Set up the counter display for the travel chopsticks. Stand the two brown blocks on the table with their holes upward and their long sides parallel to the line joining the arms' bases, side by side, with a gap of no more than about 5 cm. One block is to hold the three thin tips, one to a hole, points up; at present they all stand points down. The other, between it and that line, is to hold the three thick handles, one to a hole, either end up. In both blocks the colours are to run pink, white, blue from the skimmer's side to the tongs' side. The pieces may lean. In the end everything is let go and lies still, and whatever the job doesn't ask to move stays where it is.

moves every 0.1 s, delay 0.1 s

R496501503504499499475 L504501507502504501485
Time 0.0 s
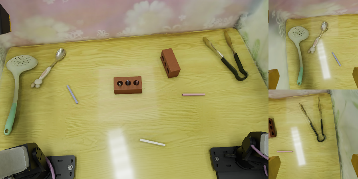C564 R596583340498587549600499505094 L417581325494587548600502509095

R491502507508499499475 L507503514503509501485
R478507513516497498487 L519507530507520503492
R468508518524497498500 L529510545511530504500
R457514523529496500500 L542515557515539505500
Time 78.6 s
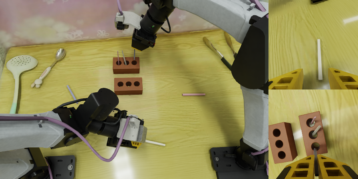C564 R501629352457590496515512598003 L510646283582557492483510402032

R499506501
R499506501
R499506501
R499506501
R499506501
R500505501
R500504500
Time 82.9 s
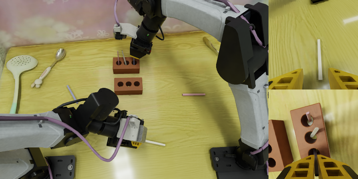C564 R501642352462592488515519597003 L510646283582556492483510402032

hold
L501503499499501501500
L502505499498501502500
L503512497497502505500
L504517496496502506500
L504522495495502508500
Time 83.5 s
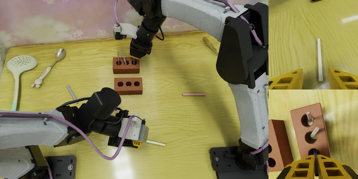C564 R501642352462592488515519597003 L511649283580559490482507402032

L503524494495502508500
L502520496496502507500
L501517498497501506500
L500511498498500504500
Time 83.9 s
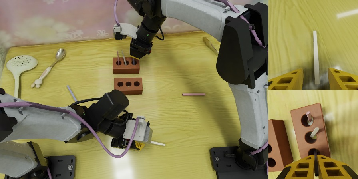C564 R501642352462592488515519597003 L512656282575564485480500402032

L499508498498500503500
L498505497
L499504498
L499503498
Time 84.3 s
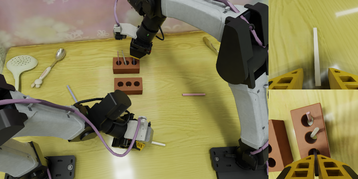C564 R501642352462592488515519597003 L512657282574565484480499402032

L499503498
L499503498
L499503498
R500499500500500500531 L499502499500500501468
R500500500500500500531 L498502499500500501468
R500500500500500500521 L498503499499500502487
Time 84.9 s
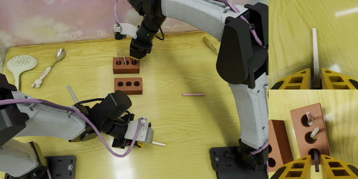C564 R501642352462592488515519597032 L512657282574565484480499402006

L498502500499500502495
L498502500500500502495
L497502499500500501495
R500495500501500501500 L497497499501500499495
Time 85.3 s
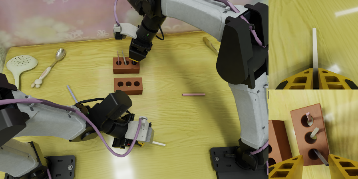C564 R501642352462592488515519597033 L512657282574565484480499402006

R500491500502500501500 L497491499502500498495
R500478500504501503500 L497482504506498497495
R500465500507501505500 L497473509510497496495
R506453503509508505500 L495477524516493507495
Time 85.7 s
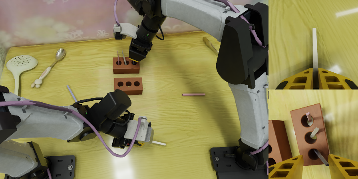C564 R501640352461592489515518597033 L512651283576564489481505402006

R511442505511515504500 L491487537520490519495
R523442509511529501500 L487491550524488532495
R532448512510540497500 L480493556526488540495
R542456513509547497500 L470490554525490544495
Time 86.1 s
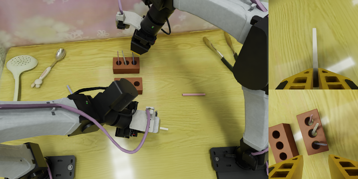C564 R504626352459591502532512594033 L514644296564577509488521403006

R547460515509551497500 L460491549524491548495
R550461514510553500500 L451486541522494550495
R551460514511553502500 L448479537521497551495
R550460511512552505500 L447471533520500551495
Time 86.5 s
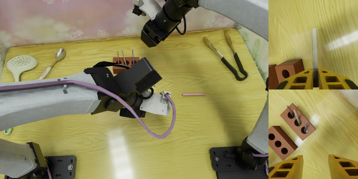C564 R517617353469592524571506570033 L508636310528591531483537409006

R550460510513552507500 L446465531519502552495
R544466508513544506500 L447461528518505552495
R537471507512536506500 L449457526516506552495
R525479507510523504500 L459466522513506545495
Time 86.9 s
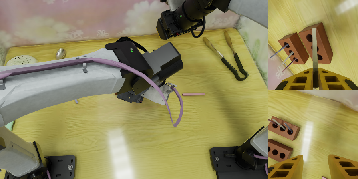C564 R530608353478588542593507535033 L499623321486586549461540417006

R517486506508513502500 L469475518509506539495
R512489506507508501500 L481496511504504529495
R510489506507506500500 L491510508500503521495
R510488506507505500500 L495515505499502514495
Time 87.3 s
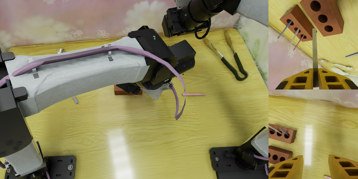C564 R531608353480588543595507530033 L497622325469579552449533420006

R509487506507505500500 L496512504499501511495
R509487506507505500500 L496503503501501507495
R508488505506504501500 L496498503502501505495
R505492504504503500500 L495495503502501505495
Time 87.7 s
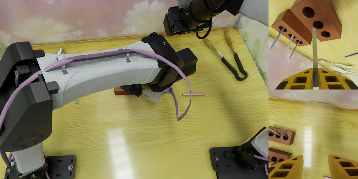C564 R533605354481586548596506528033 L497626325465579550447528420006

R503497503 L495495502502501504495
L495495502502501504495
R499502500 L494495502502501505495
R498502500 L495496502502501504495
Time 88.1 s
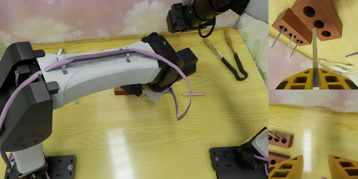C564 R534604355482585550596505526033 L497626326464578551447528420006

R498502500 L496497501501500503495
R498502500 L498498501
R498502500
R498502500
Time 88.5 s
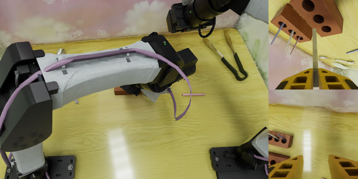C564 R534604355482585550596505526033 L496625326462577552446527421006

R498502500
R498502500
hold
hold
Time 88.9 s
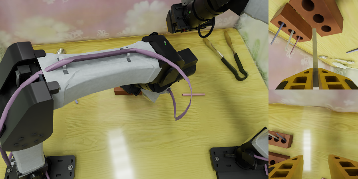C564 R534605355482585549596505526033 L496625326462576552446527421006

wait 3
L500504500499500501495
L500507500
L500511501498500503495
L501513501498500503495
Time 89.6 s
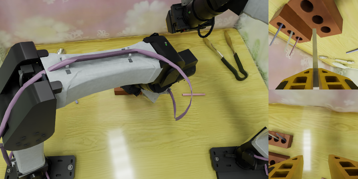C564 R534605355482585549596505526033 L496626326461576551445525420006

L501511501498500503495
L501506501
hold
hold
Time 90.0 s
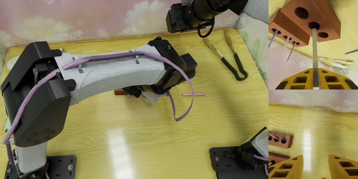C564 R534605355482585550596505526033 L496629326458576550445522420006

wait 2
L501502501
L501505501499500501495
L502508501
L502511501498500502495
L502511501
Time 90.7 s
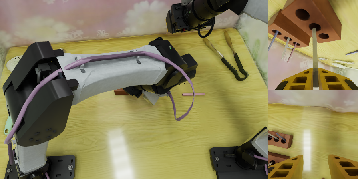C564 R534605355482585549596505526033 L496631326457576550444521420006

L503510502499500502495
L503510502499500502495
L503509502
L502510502499500502495
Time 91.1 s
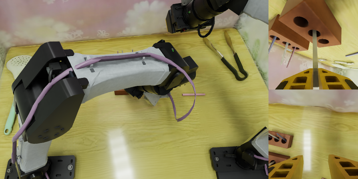C564 R534605355482585549596505526033 L497634327456575549444519419006

L502510502499500502495
L502510502
L502510502499500502495
L502510502499500502495
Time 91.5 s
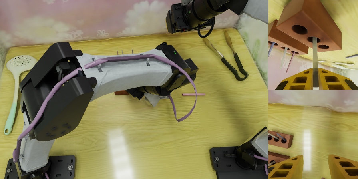C564 R534605355482585549596505526033 L498636327454575548443517419006

L502510502498500502495
L501509501
L501508501499500502495
L500506501
